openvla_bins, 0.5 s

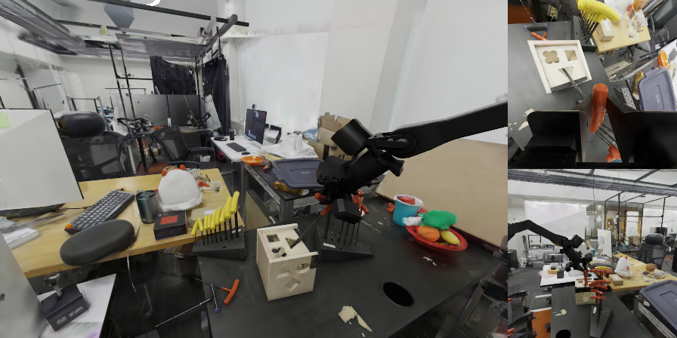R 196 86 540, -39 57 72, 13 -74 66, 15. Camera 539, 1 -94 -35

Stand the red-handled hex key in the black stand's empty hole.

140 112 123 128 133 130 0
